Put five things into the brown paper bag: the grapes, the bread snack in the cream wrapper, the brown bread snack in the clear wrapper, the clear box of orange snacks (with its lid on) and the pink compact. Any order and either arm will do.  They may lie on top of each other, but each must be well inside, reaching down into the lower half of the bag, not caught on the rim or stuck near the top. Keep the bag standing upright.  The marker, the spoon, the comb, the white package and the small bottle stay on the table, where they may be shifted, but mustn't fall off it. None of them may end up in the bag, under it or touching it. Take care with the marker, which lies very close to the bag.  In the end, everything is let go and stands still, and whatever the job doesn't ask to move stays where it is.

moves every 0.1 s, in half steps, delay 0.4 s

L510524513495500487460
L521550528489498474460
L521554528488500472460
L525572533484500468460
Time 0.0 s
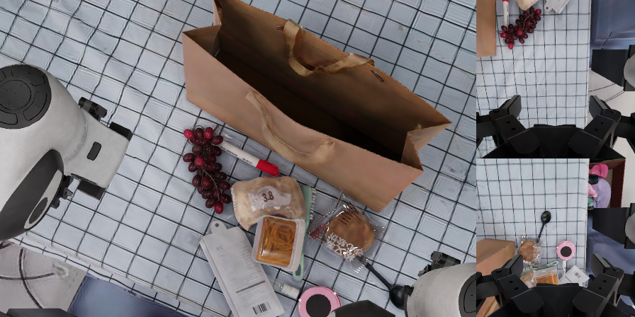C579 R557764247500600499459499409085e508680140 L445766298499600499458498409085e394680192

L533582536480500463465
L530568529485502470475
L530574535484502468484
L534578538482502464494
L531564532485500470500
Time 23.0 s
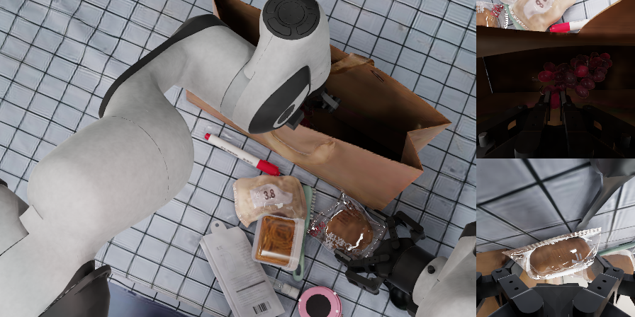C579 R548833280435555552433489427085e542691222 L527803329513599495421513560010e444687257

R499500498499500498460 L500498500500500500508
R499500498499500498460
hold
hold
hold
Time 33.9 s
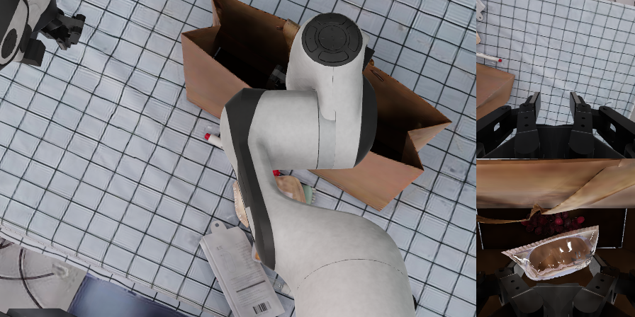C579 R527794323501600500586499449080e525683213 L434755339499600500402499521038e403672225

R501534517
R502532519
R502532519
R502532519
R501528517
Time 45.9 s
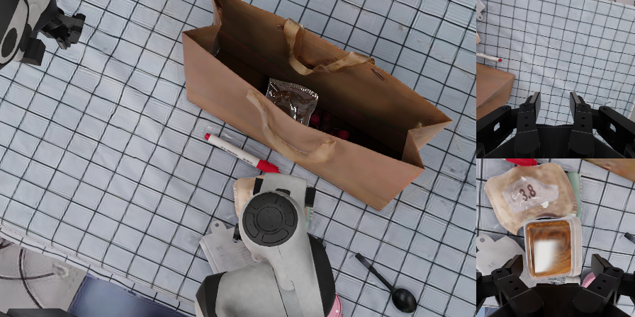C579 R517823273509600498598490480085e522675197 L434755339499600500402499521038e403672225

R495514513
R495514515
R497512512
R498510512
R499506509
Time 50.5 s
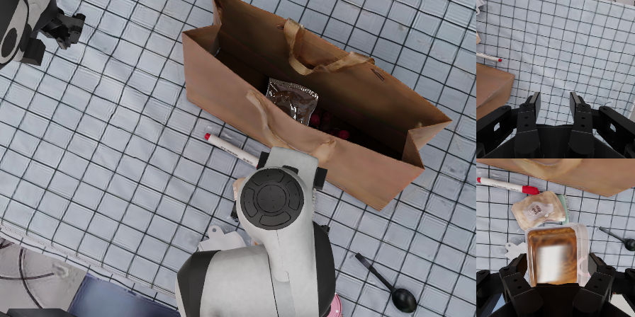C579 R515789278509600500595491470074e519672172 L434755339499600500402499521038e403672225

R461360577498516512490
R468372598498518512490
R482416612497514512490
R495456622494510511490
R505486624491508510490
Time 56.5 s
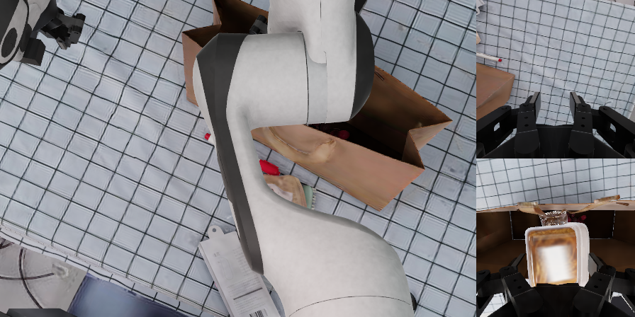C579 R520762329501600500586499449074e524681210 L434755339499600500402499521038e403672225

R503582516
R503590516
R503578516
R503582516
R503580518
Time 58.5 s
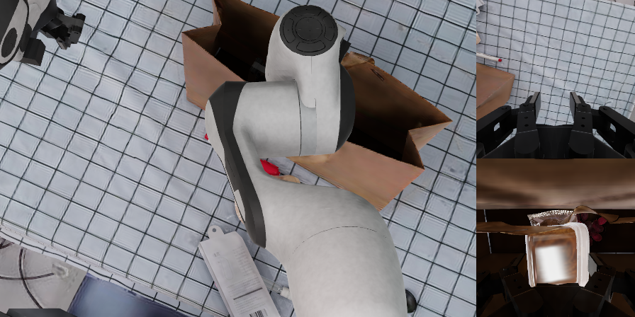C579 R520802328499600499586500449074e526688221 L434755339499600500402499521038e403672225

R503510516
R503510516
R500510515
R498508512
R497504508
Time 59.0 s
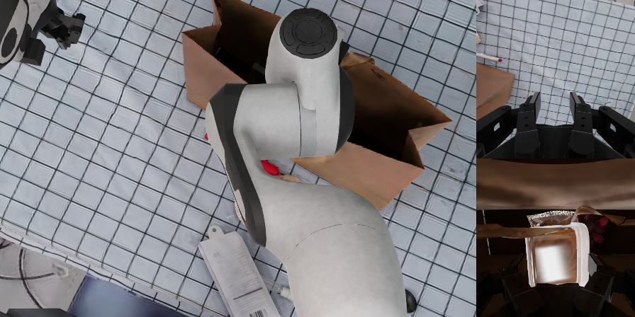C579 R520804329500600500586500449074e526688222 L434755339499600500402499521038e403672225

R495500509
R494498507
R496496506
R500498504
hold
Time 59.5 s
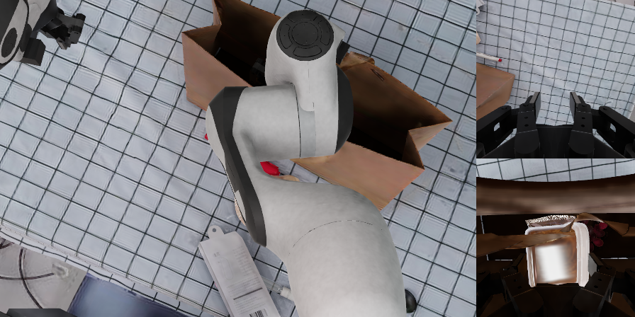C579 R520805330501600501586500448074e526689222 L434755339499600500402499521038e403672225

hold
hold
hold
hold
R501498497
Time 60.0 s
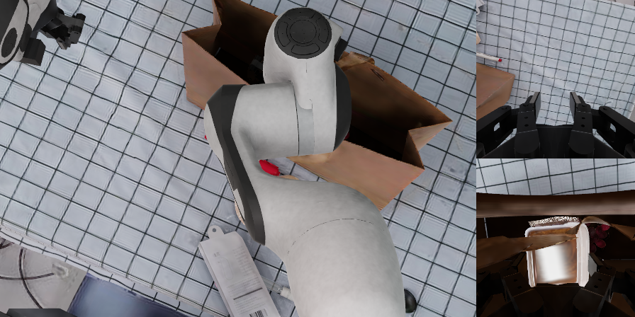C579 R520805331501600502586500448074e526689223 L434755339499600500402499521038e403672225

R501498497
R501498497
R501498497
R500498496
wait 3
R499498498500500500514
R499498498500500500512
R499498498500500500512
R499498498500500500506
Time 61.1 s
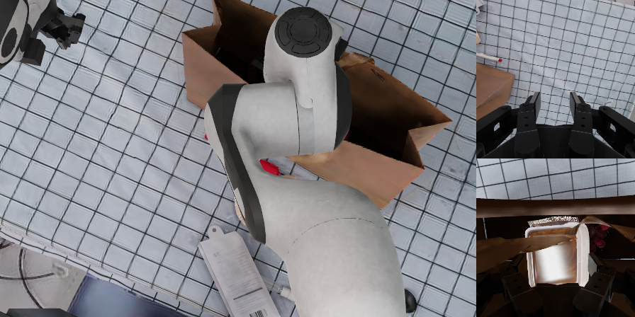C579 R520805331501600501586500448074e526689223 L434755339499600500402499521038e403672225

hold
hold
hold
hold
hold
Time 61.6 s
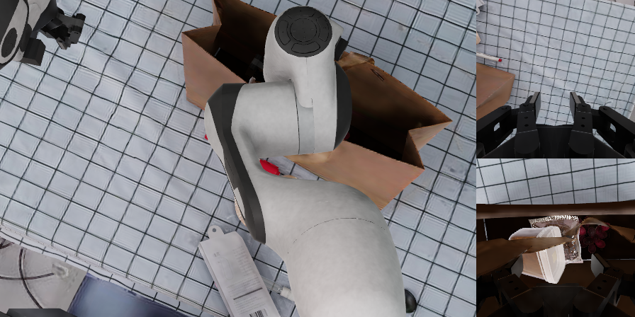C579 R520805331501600501586500448085e526689223 L434755339499600500402499521038e403672225

hold
hold
hold
hold
hold
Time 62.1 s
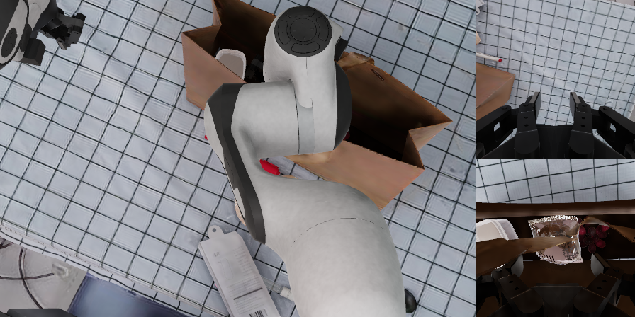C579 R520805331501600501586500448085e526689223 L434755339499600500402499521038e403672225

hold
R501454497
R501406497
R500364500
R499340503
R497334503
R494340502
R491350499
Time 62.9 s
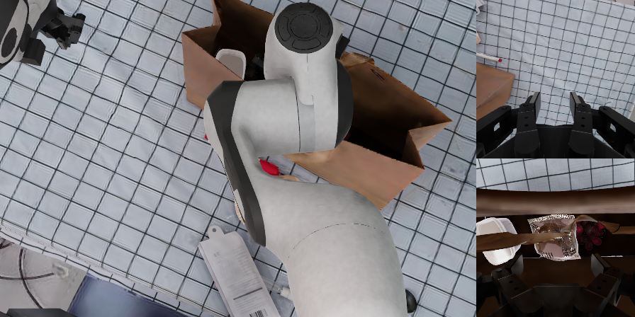C579 R520799330502600501586499448085e526687221 L434755339499600500402499521038e403672225

R488356498499498507500
R476376469503502503500
R467392442509506496500
R459434420512510493500
R458470401512512488500
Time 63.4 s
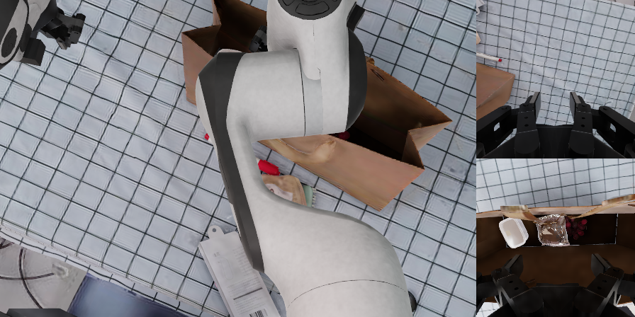C579 R521765329504600501585497447085e524680208 L434755339499600500402499521038e403672225

R463498392513514486500
R476512419512510488500
R478528427516510487500
R479538431518512486500
R474548424522514484500
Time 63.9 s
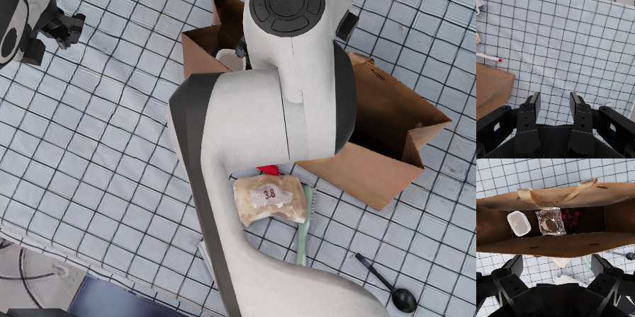C579 R515749317510599505582495442085e521675195 L434755339499600500402499521038e403672225

R470564430524516481500
R472574438529520477500
R478566457524516481500
R479574472524516481500
R483580486525516483500
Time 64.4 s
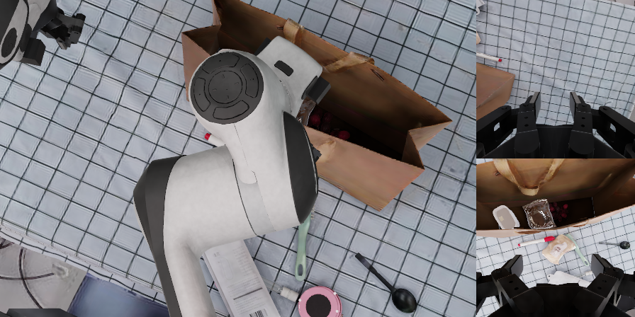C579 R511755303521597511575491435085e518672181 L434755339499600500402499521038e403672225

R484582494525516483500
R483592496523516484500
R481598502524516485500
R478600505522516486500
R475604507521516487500
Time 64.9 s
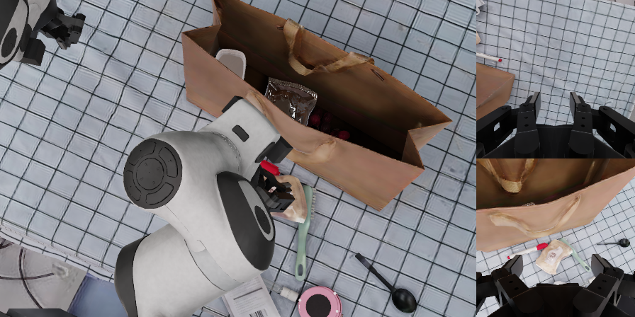C579 R508767296538590519566488426085e516672175 L434755339499600500402499521038e403672225

R471608508521516487500
R472604505519516488500
R473606503518520486500
R474608500517520484500
R471604504515520485500
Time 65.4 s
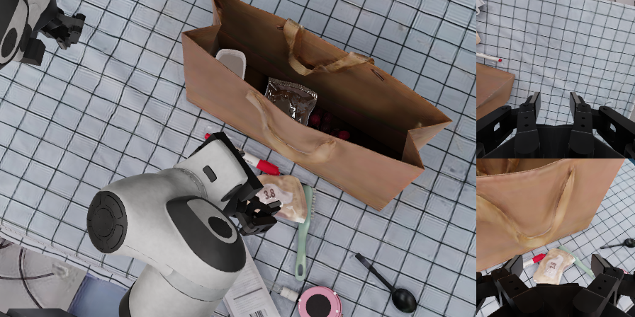C579 R507784294555579528555491417085e514673184 L434755339499600500402499521038e403672225

R471608508517520484500
R473610514517522484500
R478606514515520485500
R488600518509514490500
R498588520504510494500
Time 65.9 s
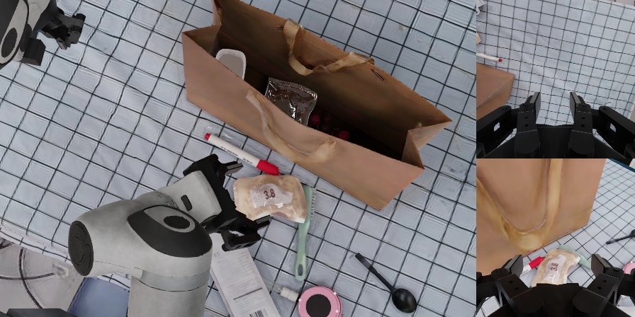C579 R506800292568567530544496410085e514678201 L434755339499600500402499521038e403672225

R507574521501506497500
R509560520
R504550516
R501542513
R498540510
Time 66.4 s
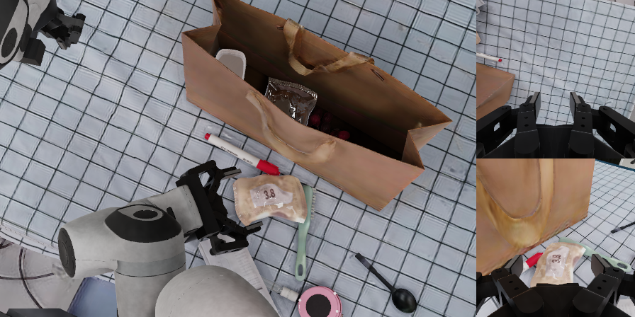C579 R506814293575559529536500407085e513686217 L434755339499600500402499521038e403672225

R498540510
R498540510
R498542510
R495538509
R492532508
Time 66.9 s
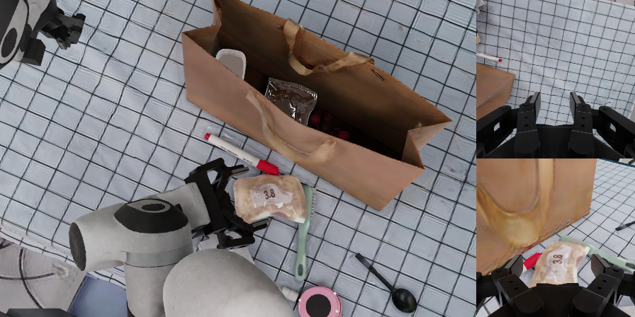C579 R508818294576558529535500407085e513689221 L434755339499600500402499521038e403672225

R490528507
R490526507
R490524507
R489524505
R489524505
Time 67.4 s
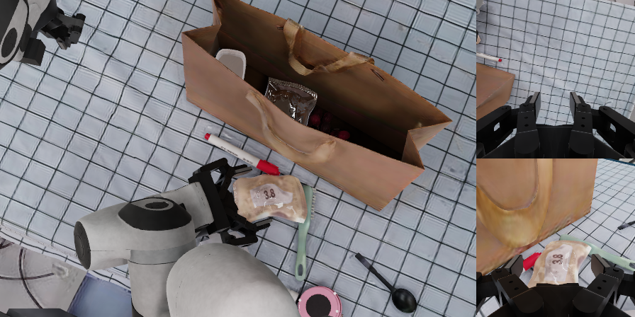C579 R509821294576558529535500406085e513690223 L434755339499600500402499521038e403672225

R493518503
R494512502
R499504503
hold
hold
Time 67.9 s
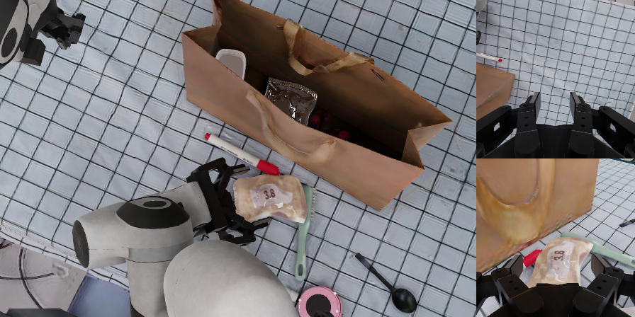C579 R508823295576558528535499406085e512691225 L434755339499600500402499521038e403672225

hold
R501496497
R501496497
R501496497
R501496497
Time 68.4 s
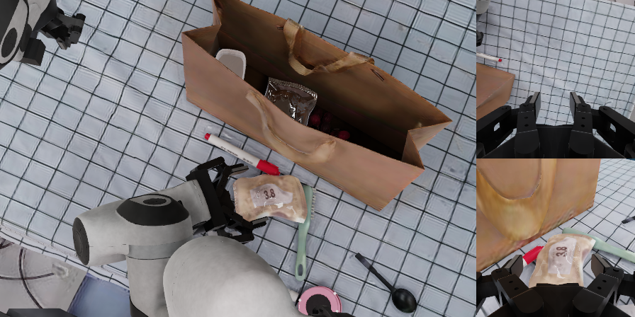C579 R508824295576559528535499406085e512692226 L434755339499600500402499521038e403672225

R501496497
R501496497
R501496497
R501496497
R501496497
R501496497
R501498497
R500500496
R500500496
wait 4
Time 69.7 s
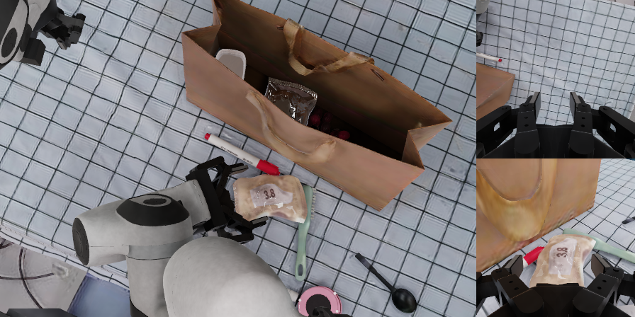C579 R508824295576559528535500406085e512692225 L434755339499600500402499521038e403672225

R500508500
R500516500
R499524503
R499532503
R500538504
R501542506
R499546507
R499546509
R498542512
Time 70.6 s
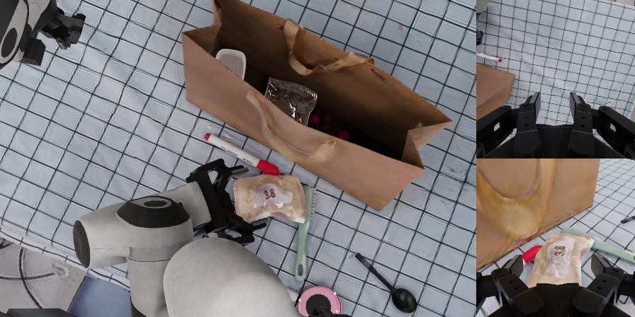C579 R508825295576559528536499407085e512692225 L434755339499600500402499521038e403672225

R497540514
R496538517
R494538518
R494538518
R494536518
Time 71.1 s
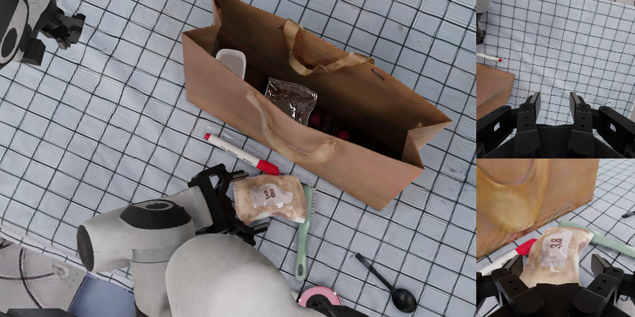C579 R508829293575559528536498407085e512694228 L434755339499600500402499521038e403672225

R494532518
R495528515
R495524515
R495522515
R495522515
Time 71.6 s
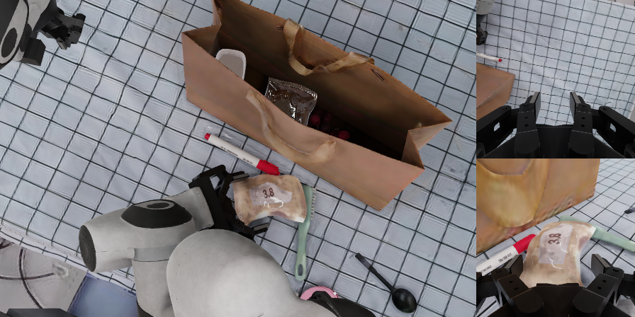C579 R508832293575560528536498407085e512696230 L434755339499600500402499521038e403672225

R495522515
R497520512
R499516507
R500508504
hold
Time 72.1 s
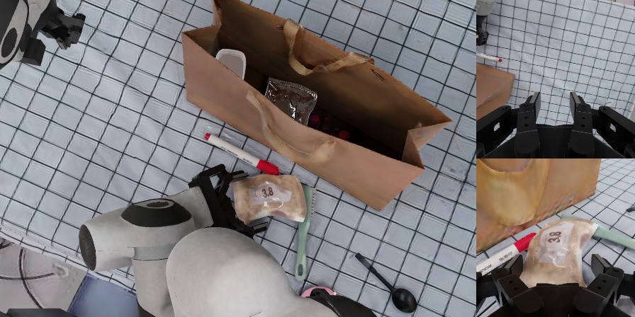C579 R508833294575559528536499407085e511697230 L434755339499600500402499521038e403672225

R501494502
R500492500
R502492499
R501492497
R503492497
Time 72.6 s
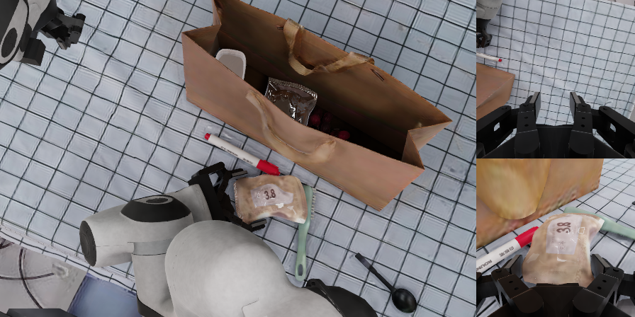C579 R508836295575559528535499406085e511700233 L434755339499600500402499521038e403672225

R504492498
R504492498
R501494497
R501494497
R499494498
R499496498
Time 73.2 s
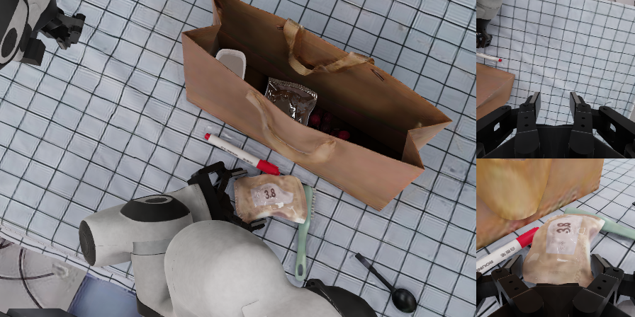C579 R508836296576559528535499406085e510700233 L434755339499600500402499521038e403672225

R501496497
R500498496
R500498496
R500500496
R500500496
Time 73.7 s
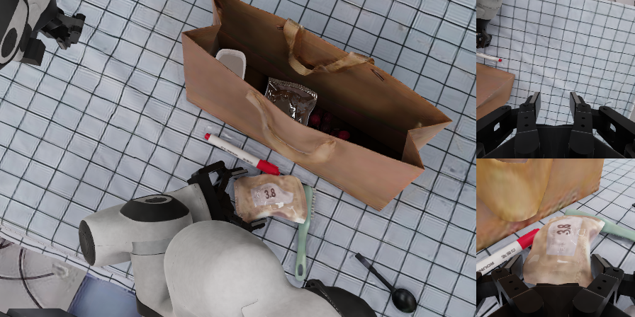C579 R508835296576559528535500406085e510700233 L434755339499600500402499521038e403672225

R500500496500500500460
R501500497500502500460
R499500498500502500460
R499500498500502500460
R501502497500502500460
R501502497500502500460
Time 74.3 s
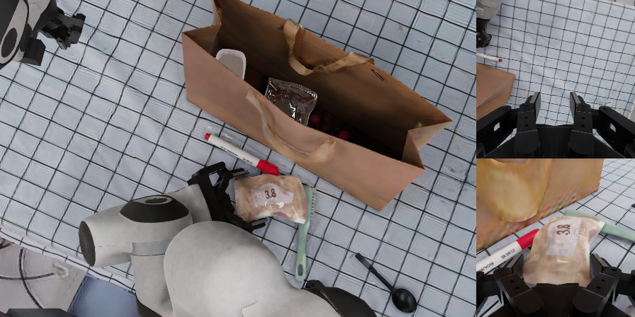C579 R508835296576559528535499406078e510699232 L434755339499600500402499521038e403672225

R501502497500502500460
hold
hold
hold
hold
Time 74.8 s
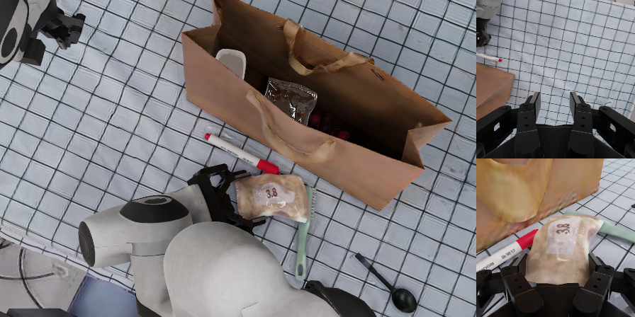C579 R508835295576559528535500406071e510699232 L434755339499600500402499521038e403672225

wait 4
R490474498
R482448494
R478422494
R481402495
R490382496488490507490
R498370496477486516490
R508362499467482525490
R515360505466478532490
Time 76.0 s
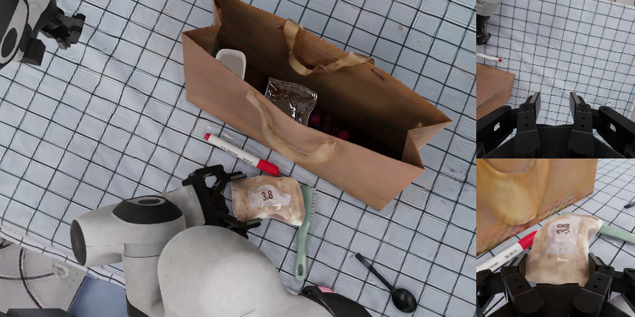C579 R505830294576559527533500406071e510696229 L434755339499600500402499521038e403672225

R518360506465476535490
R514362503467476534490
R507360501468472533490
R501358502474470535490
R495352504478466535490
